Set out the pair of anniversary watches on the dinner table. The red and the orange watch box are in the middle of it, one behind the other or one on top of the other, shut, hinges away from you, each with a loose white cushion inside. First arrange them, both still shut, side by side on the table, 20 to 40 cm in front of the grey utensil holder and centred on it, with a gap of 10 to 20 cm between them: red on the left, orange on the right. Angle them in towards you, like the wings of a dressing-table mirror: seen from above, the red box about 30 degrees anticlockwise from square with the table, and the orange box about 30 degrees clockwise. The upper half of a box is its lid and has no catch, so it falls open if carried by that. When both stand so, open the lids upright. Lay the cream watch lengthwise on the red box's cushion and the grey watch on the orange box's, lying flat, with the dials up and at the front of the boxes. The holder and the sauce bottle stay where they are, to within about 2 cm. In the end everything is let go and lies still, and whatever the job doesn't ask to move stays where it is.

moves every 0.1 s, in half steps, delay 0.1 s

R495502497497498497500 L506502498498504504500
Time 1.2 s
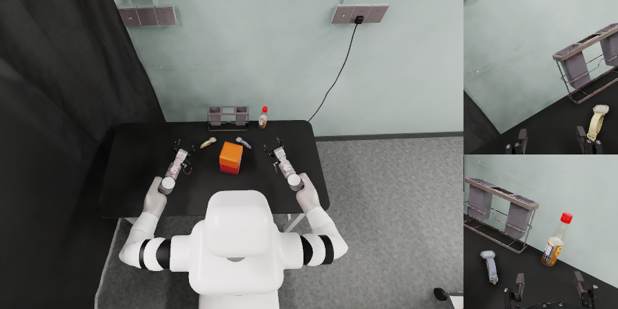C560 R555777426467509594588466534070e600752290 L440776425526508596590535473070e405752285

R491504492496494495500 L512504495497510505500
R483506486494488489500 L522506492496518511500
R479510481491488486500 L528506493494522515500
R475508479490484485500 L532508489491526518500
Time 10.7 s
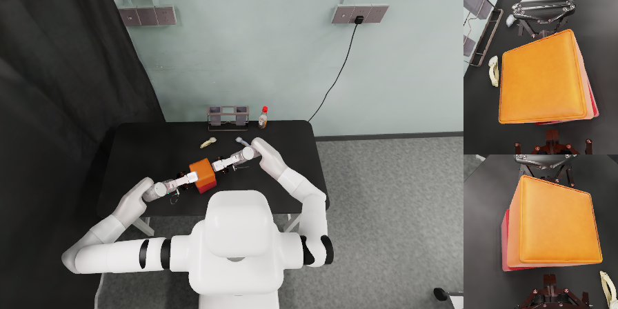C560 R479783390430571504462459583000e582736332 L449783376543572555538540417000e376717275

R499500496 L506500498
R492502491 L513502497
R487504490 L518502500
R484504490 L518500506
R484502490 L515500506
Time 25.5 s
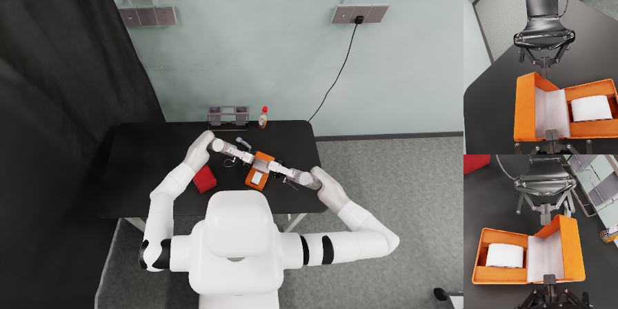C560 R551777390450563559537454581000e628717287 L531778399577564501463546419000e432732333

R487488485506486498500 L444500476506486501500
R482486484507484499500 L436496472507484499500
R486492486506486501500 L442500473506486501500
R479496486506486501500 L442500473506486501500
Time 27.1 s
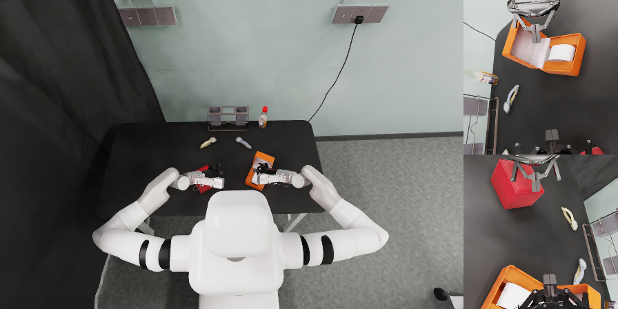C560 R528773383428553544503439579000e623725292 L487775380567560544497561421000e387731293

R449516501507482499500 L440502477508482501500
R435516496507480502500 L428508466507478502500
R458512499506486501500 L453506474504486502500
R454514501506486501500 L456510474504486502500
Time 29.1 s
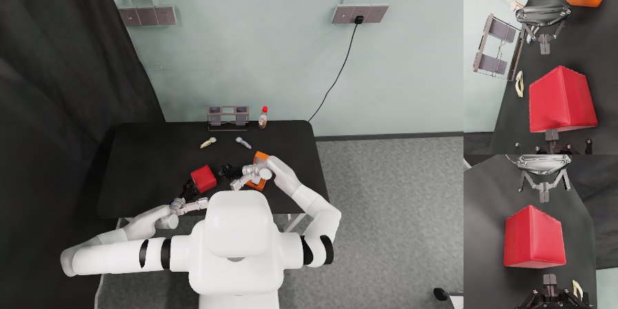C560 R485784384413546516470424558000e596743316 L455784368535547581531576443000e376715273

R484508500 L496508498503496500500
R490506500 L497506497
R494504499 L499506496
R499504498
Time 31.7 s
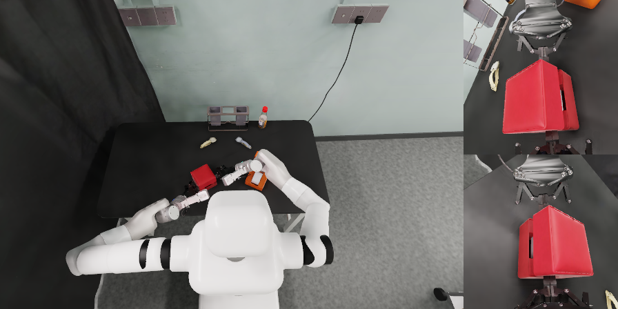C560 R480791383420561499458445572000e585741325 L457792369538562569543554428000e377719275

R480464511472494484500 L501456523476498481500
R482474507484496493500 L501466520488500489500
R483484501 L500478516
R489494493 L505486506
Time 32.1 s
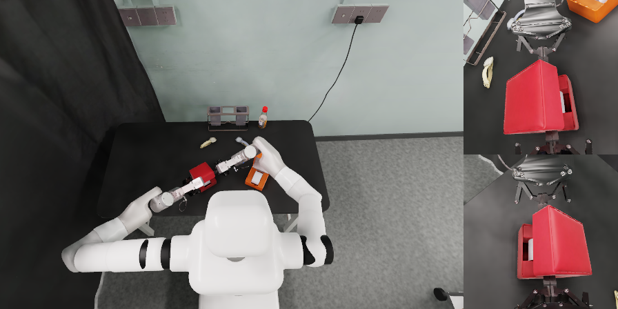C560 R478787386427567489452461579000e577736332 L456787371543568560548538421000e376716276

R491494492 L504488505
R491494492 L505488503
R491494492 L507488505
R491494492 L507490505
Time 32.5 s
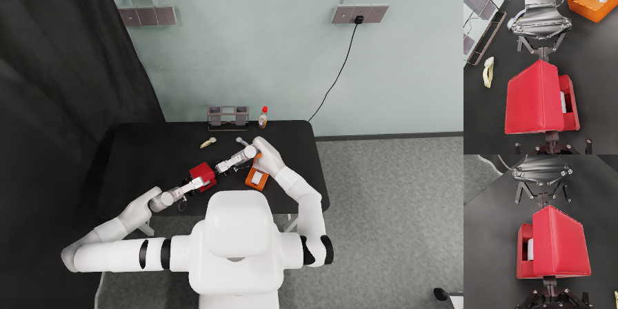C560 R478786386426567489452461579000e577737332 L456787371543568560548539421000e376715276

R491494492 L505490503
R491494492 L505490503
R491494492 L505490503
R491494492 L507492502
R491494492 L507492502
R505502493505498506500 L502500496507500499500
R517510496510498510500 L495508488513502503500
R520536486513498510500 L502536477512502508500
R518554480515500509500 L507560474512500511500
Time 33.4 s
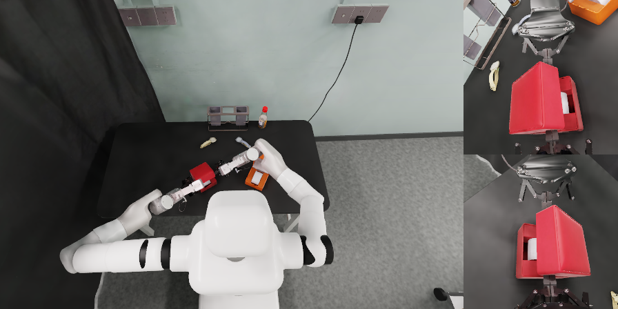C560 R479788386423564492454454576000e580738330 L456787371543563565547545424000e376715275

R497538471511500507500 L521546485508500506500
R480514472507500505500 L525522503505500506500
R478488489505498506500 L511494514507498505500
R487480500 L500480513
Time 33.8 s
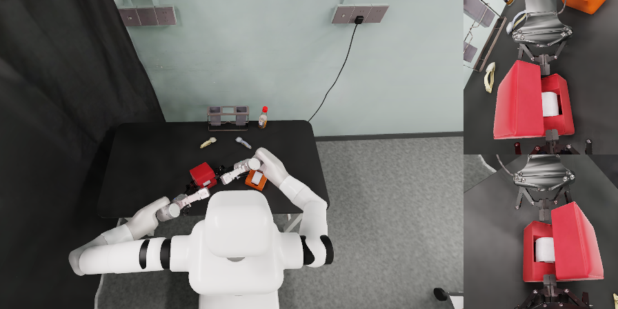C560 R478793382421561497456446572000e583741326 L459793369539561569544553428000e378721275

R490466510 L490470513
R488454517499500498500 L486460517497500500500
R485452520 L482458520
R484454521497500500500 L482460522497500500500
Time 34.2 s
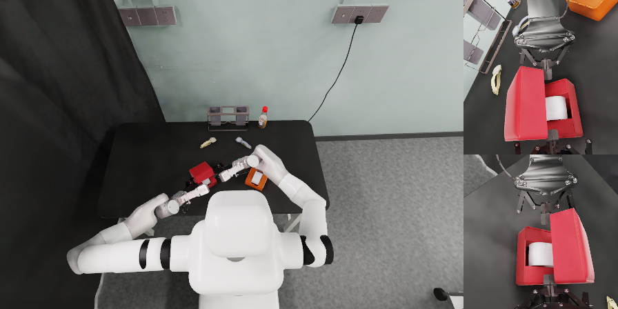C560 R477788383421561496455447572000e582740328 L458788372540561568545552427000e377719275

R486462524 L483466524
R484464528496500498500 L480466529497500500500
R483470532 L477474532
R481474536499502498500 L474478537497498500500
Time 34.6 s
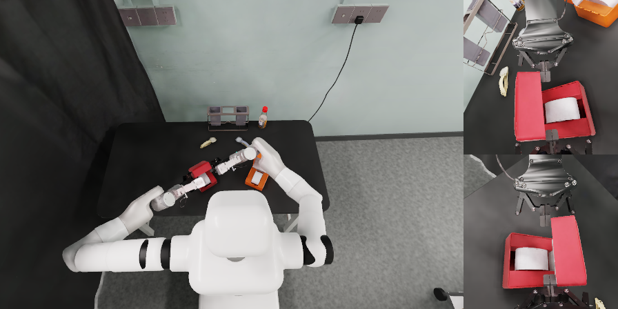C560 R473781388422562494454450574000e577737332 L456781376541562566545549425000e376716277

R488484523 L482488522
R488488520497500500500e482476520 L482490522
R489494522e477474522 L482496522497498500500
R489496524499500498500 L482494525
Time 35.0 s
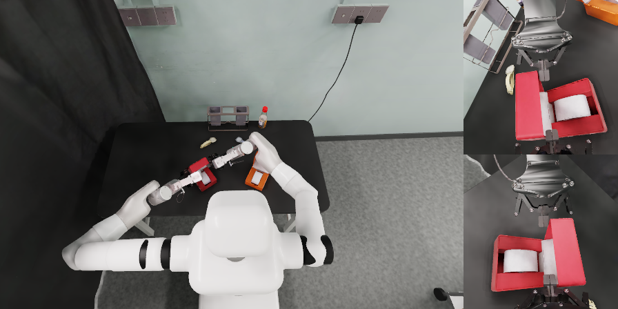C560 R470778392422562493454452575000e573733336 L453779380542563565546547425000e376716278

R493498514 L488496517
R495498509 L489498514
R493500511499500498500 L489500514499500498500
R492500512 L487500516
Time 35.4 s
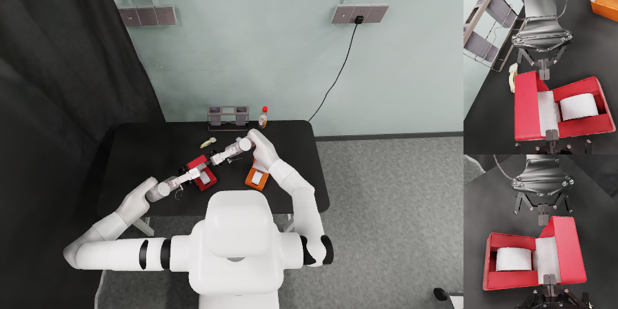C560 R469778396423563493454453575000e569730338 L451779383542564565546546424000e377717279

R492498512499498498500 L487500516
R495500512e483478514 L490498516497500500500
R495498509e490478513 L490498513
R499502506 L492498509
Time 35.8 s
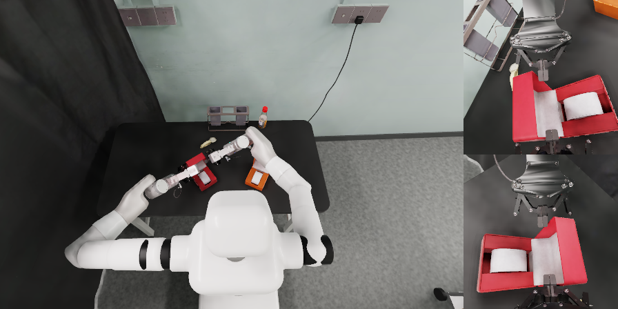C560 R467778398423563492454454576000e565728340 L450779386543564564546545424000e377718280

R500500500 L495500504
L497500503
L496500501
L496500501
L496500501
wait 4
R511500504496506498500 L500496497
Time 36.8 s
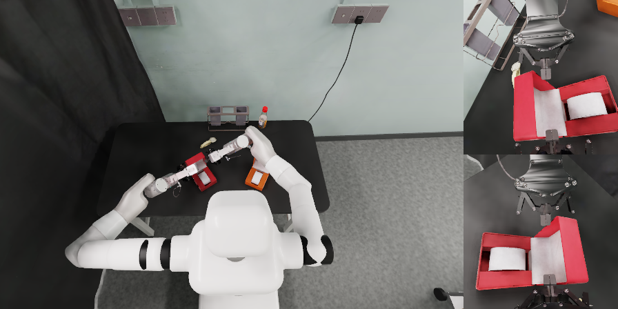C560 R467778398423564492453454575000e566727341 L449779386542564564546545424000e377718280

R522502508494512499500 L502494496496500498500
R537504514492520499500 L505490491492502496500
R545506517489526499500 L507486489492502496500
R553506527487532500500 L510482490492502496500
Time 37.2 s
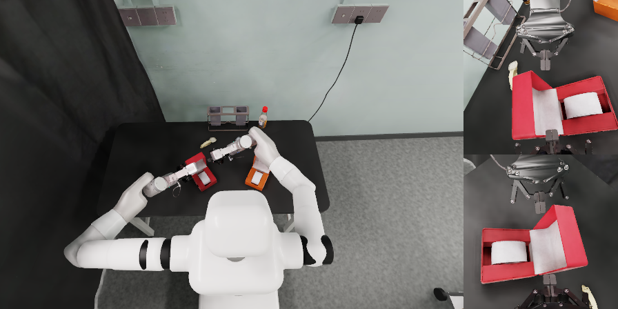C560 R473779401423564497462458582000e570728339 L449778385544566561547541422000e377717280

R555506532487534500500 L513482487489502496500
R558506536486534499540 L514482489489502496500
R554506538486534499540 L514482489491504495500
R553508542487536500540 L517482489491504495500
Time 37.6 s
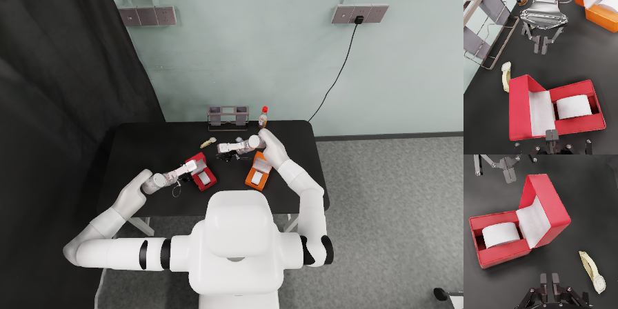C560 R484780408425566509483467593018e578730336 L451775382546570555547533418000e376716281

R553508542487536500521 L518484490489502496500
R553510542486534499508 L522484492489502496500
R552510545486534499500 L522486492489504493500
R554512547486536499500 L524488491489504493540
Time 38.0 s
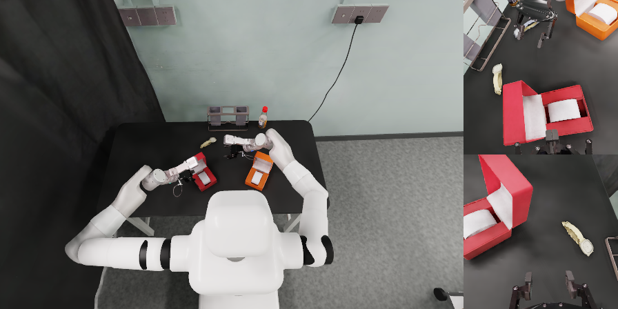C560 R495782416430568521507476597048e582731335 L454772380549573548546525415000e377717283

R555514545486536499500 L519490492489502496540
R554514544487536500500 L524490491488502495540
R554516544487536500500 L526492491488502495522
R556518540486536499500 L526494491488504495509
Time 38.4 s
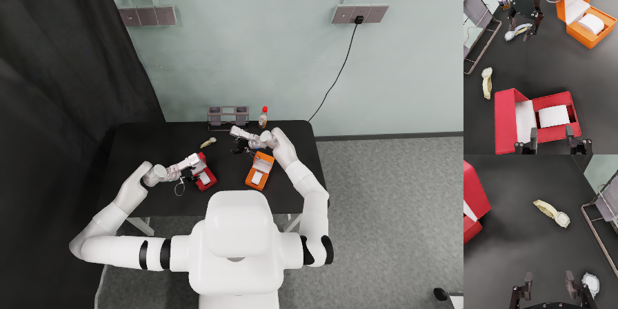C560 R506785426437571532532485594048e583731334 L458770378552575541546516412043e378719286

R554518538486536499500 L526494491489504493500
R549518532487532500500 L523494494491502495500
R543516524487526500500 L521496494492502496500
R535514518490522500500 L519498495493502498500
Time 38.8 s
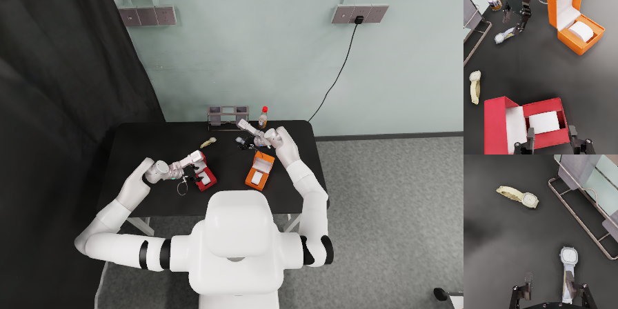C560 R517789433447575539553494584048e582732334 L462769377556576534544507411048e380721289

R517506512496512501500 L512500495
R514506507496510501500 L510500497496502498500
R516510507496512501500 L509500495
R518508506496512501500 L510500497496502498500
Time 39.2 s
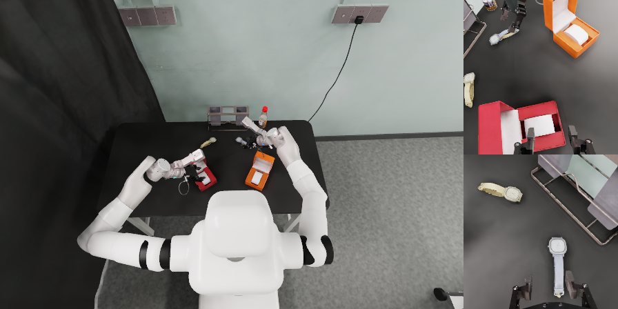C560 R522790435451577541561497579048e581732334 L464768376557576531544504410048e381723291

R514508504496508501500 L509500495
R512506505497508500500 L509500498496500498500
R512506505497508500500 L507502496
R511506504496508501500 L509502495
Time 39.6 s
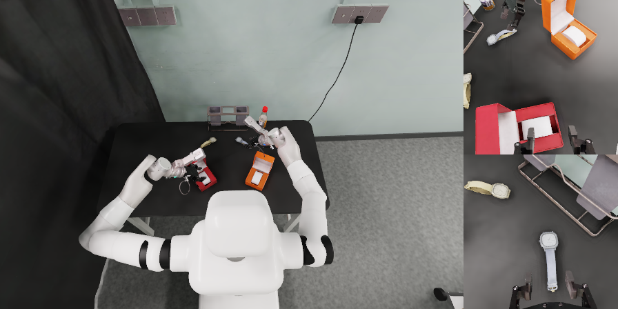C560 R525792436454578543566498575048e581732334 L466768376557577529544501410048e382723292

R511508504496508501500 L509502495497502500500
R505504503 L507500496
hold
hold
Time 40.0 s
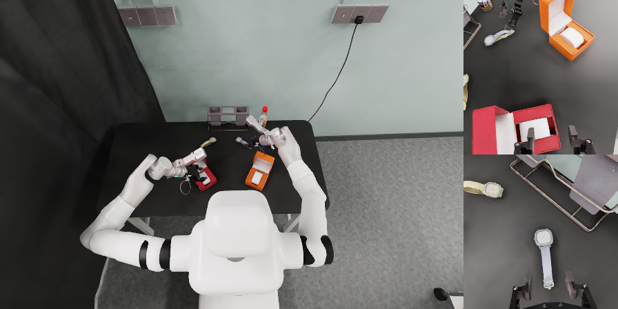C560 R527793437456579543569500572048e580732334 L467768375558577528543500410048e382724293

L503504497
L502504496
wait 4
R491512508
R481526515
R480530516
R486526514
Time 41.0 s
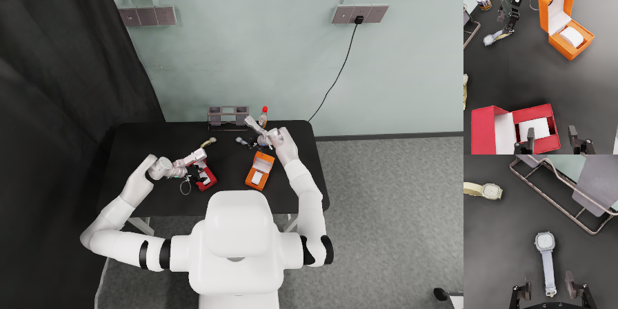C560 R524796439455578543569501572048e576732336 L467768375558577528543500410048e382724293

R492522512
R493516511
R497508505
R498506501
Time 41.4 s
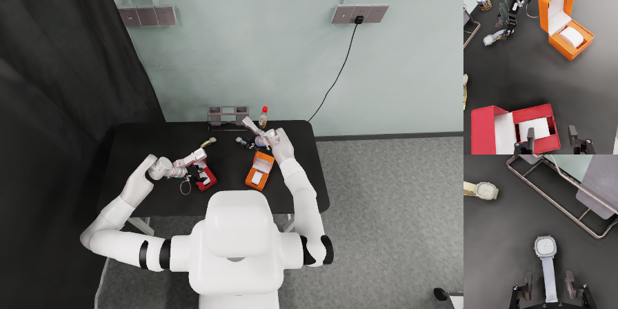C560 R522801441455579543570500572048e571731338 L467768375558577528543500410048e382724293

R500510503
R498514501
R500514500
R501512502
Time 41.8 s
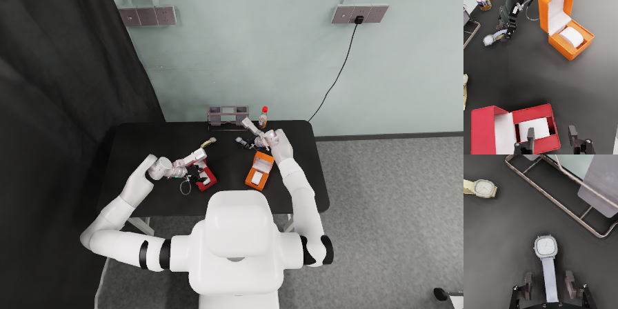C560 R522803441455579543570501572048e569731338 L467768375558577528543500410048e382724293

R501508502500498497460
R500500500502498499460
R500498500500500500464
R501500502500500500483
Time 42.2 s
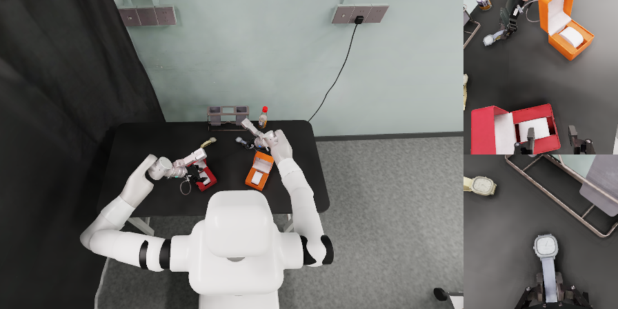C560 R522804441456579543569500572016e568731338 L467768375558577528543500410048e382724293

R501500502500500500486
R503500500502500499486
R503500500502500499486
hold
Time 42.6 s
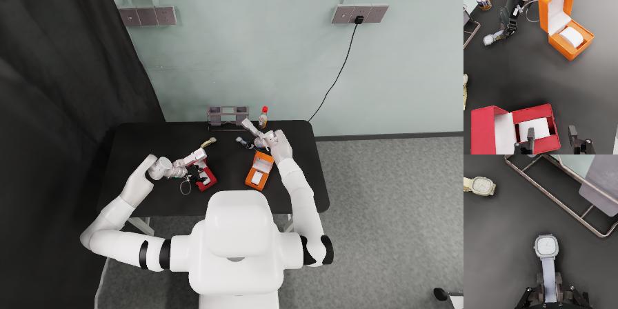C560 R522804441456579543569500572015e568731338 L467768375558577528543500410048e382724293

hold
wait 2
R492484496500496500490
R484468493500492500490
R468448483500484500490
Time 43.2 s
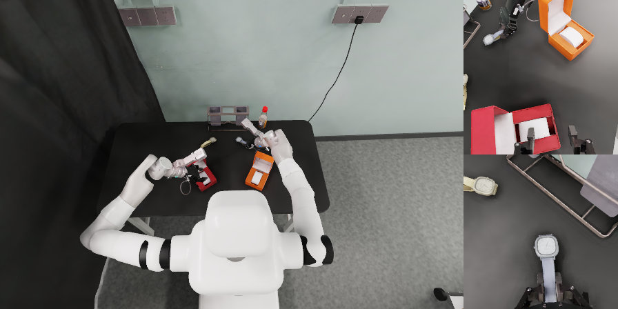C560 R521803440455579542568500573015e569731338 L467768375558577528543500410048e382724293

R457436473500478500490
R454440466503478500490
R453454458503480500490
R455466454500482500490
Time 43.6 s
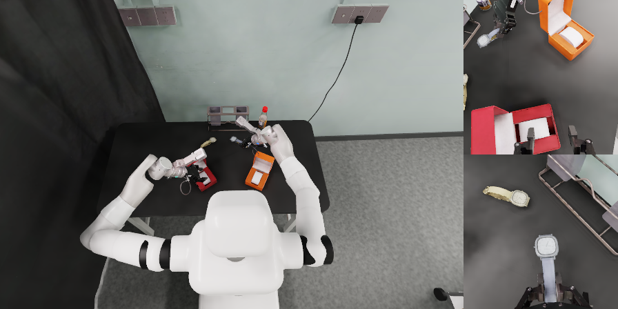C560 R513792434450579536558500582015e574730338 L467768375558577528543500410048e382724293

R454478447500482500490
R454484444502480499490
R456490440500480500490
R458498439500482500490
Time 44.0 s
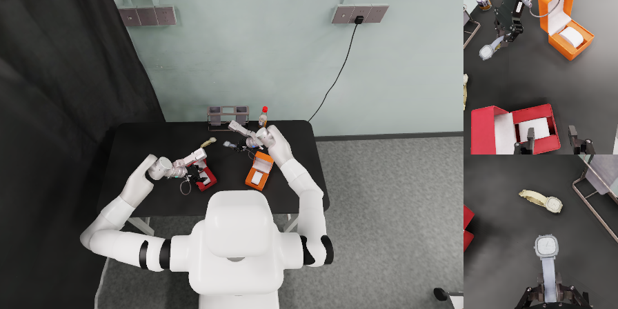C560 R504787424446579529547500588015e578732336 L467768375558577528543500410048e382724293

R462506435500482500490
R464512434500480500490
R472520435500480500490
R477530434500480500490
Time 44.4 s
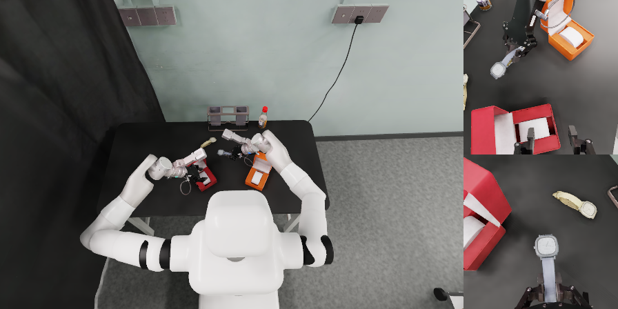C560 R497788412442579522535499594015e581734333 L467768375558577528543500410048e382724293

R482534434500480500490
R494536445498484501490
R505536459497486500490
R510534468499490498490
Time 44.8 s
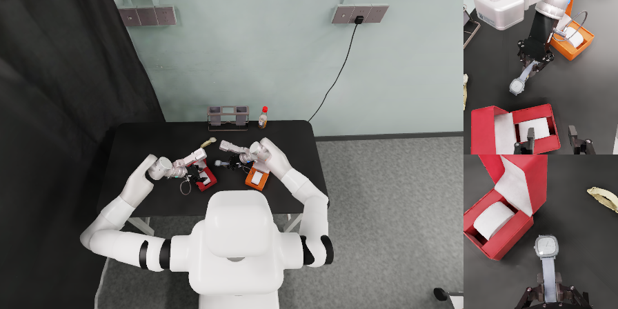C560 R494795400440578514522500597015e584737330 L467768375558577528543500410048e382724293

R508526475500492500490
R505522478500492500490
R503516482
R503512487
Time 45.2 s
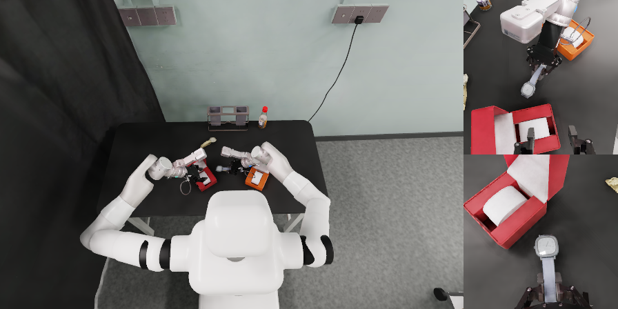C560 R496800396439579511517500599015e586738328 L467768375558577528543500410048e382724293

R501512494
R499514496
R499516498
R497516497
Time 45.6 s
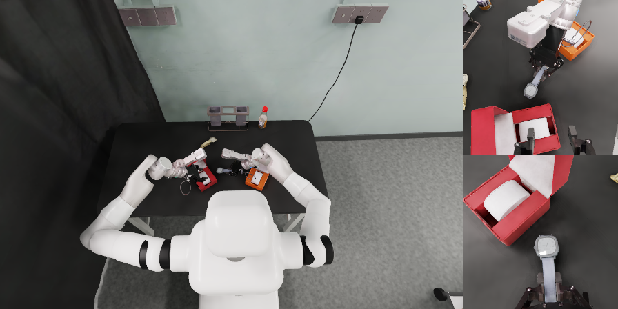C560 R497802395439579510516500599015e586739327 L467768375558577528543500410048e382724293

R499510498
R497506497
R496502498
R496502498
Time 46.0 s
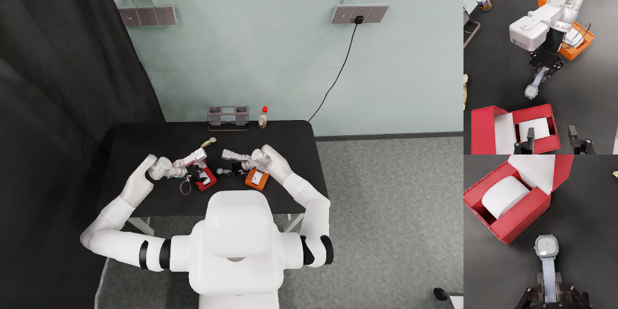C560 R497804395439579510516500599015e586739327 L467768375558577528543500410048e382724293

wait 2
R499500498500498500519
R500500500500498500519
R500500500500498500516
R498498501500500500505
hold
